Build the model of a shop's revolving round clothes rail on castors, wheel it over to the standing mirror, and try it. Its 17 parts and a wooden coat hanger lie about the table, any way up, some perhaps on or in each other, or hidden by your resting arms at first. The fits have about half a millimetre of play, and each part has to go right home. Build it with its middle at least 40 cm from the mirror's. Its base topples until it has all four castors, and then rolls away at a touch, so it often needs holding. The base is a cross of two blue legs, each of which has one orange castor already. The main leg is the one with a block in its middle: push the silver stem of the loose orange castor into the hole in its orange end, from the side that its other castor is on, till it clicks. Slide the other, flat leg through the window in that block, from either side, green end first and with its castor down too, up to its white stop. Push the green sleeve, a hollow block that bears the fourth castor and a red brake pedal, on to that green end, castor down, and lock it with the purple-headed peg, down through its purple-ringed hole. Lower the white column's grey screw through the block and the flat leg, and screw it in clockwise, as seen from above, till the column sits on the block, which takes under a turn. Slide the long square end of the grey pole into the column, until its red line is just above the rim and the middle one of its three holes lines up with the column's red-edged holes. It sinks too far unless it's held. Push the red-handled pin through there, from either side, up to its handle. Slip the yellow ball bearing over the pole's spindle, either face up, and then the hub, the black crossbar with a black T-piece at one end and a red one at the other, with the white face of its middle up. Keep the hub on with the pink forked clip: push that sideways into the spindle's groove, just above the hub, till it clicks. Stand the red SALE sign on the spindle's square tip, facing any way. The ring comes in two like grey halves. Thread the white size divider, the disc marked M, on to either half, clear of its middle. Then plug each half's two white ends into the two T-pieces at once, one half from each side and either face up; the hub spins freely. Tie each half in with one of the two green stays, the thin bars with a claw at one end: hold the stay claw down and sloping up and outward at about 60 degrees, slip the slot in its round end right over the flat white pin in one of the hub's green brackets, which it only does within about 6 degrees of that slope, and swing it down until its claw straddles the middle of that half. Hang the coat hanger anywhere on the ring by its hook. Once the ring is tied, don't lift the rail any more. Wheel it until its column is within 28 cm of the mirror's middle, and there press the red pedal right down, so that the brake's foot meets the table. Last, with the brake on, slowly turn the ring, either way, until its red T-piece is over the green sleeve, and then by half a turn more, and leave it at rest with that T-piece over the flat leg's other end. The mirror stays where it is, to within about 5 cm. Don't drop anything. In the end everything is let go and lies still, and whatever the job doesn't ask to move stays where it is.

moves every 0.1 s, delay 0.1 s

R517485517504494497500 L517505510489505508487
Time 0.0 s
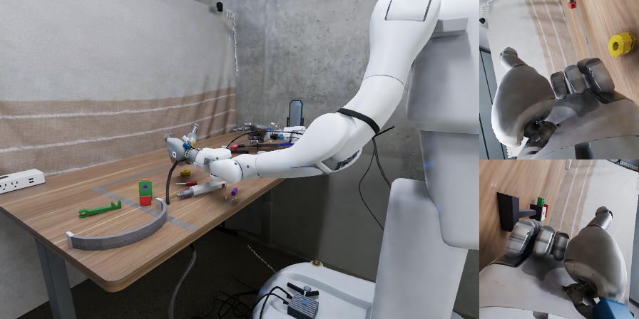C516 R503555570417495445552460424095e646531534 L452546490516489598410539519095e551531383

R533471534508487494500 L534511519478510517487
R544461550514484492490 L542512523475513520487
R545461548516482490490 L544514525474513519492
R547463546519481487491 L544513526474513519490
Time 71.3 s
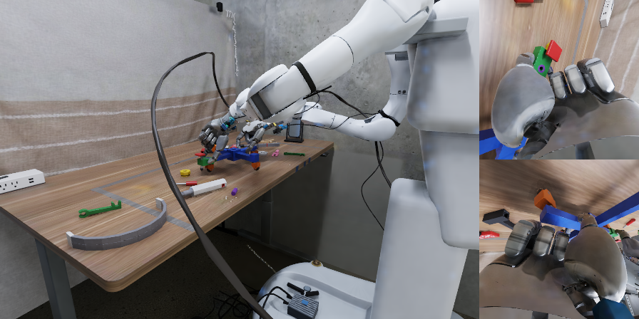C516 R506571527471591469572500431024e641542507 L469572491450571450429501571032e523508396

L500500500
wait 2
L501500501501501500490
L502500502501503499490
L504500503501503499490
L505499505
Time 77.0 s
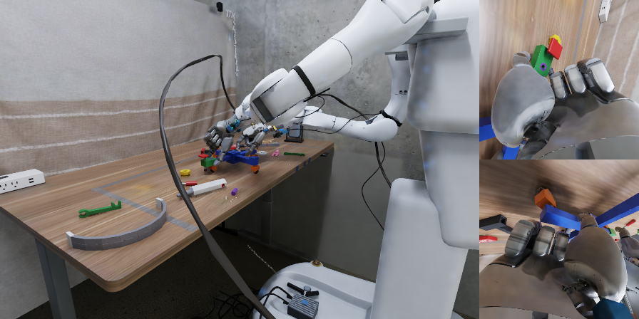C516 R506574527469589468572501431024e642542506 L473574494446568450432500573048e524510399

L497499498
L497499498
L497500498
L497500498
L497499497
L496499497
L496500497
L496500497
L496499497
L496499497
L496500497
L496500497
L496499497
L496499497
L496500497
L496500497
L496499497
L496499497
L496500497
L496500497
L496499497
L496499497
L496500497
L496500497
L496499497
L496499497
L496500497
L503491504
L511482511
L515475518
L514475518
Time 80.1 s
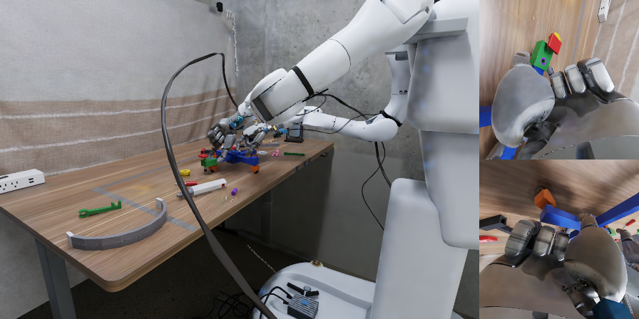C516 R506574527469589467572500431024e642542506 L477571497447568449431501573048e523510402

L512475514501500499500
L512473511502500498500
L509470501506500493500
L508468492509501488500
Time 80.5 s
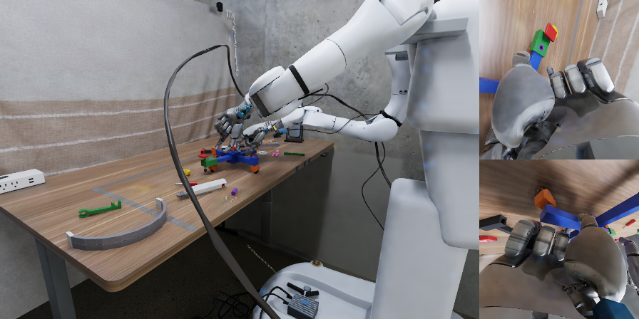C516 R506574527469589467572500431024e642542506 L486561502451573453433503574048e522507401

L501468475513499482495
L500471466517499477495e496473435
L496476456520496477500e506471423
L494479452521493477500
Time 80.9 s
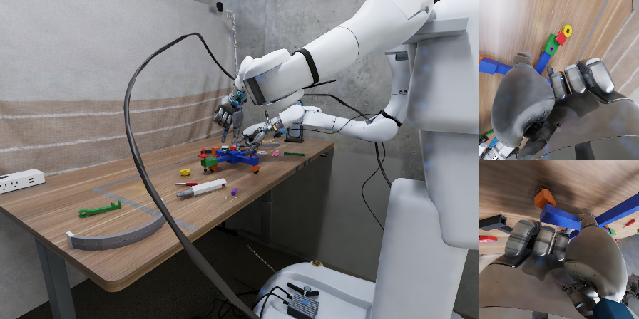C516 R506574527469589467572500431024e642542506 L490552493476592469435509576046e521500385

L496490448522489478495
L495496445522486480495
L499509441521483482500
L500516439519480485500
